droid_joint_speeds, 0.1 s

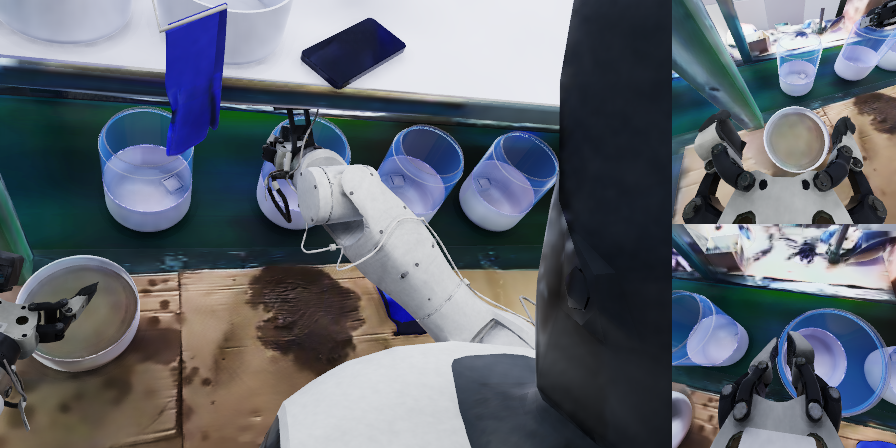R joints -45 -90 47 -77 -73 32 45, 615 20 207, 85 18 -50, 18 -98 -4, 11. L joints 126 -69 -116 -125 59 -23 -12, 358 353 222, 93 -25 -27, -26 -96 -2, 120. Camera 2 205 879, 52 -31 -80, -17 -95 26

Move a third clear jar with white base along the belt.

[0.16, -0.33, 0.09, 0.50, -0.26, 0.65, -0.11, 1.00, 0.00, 0.00, 0.00, 0.00, 0.00, 0.00, 0.00, 0.00]
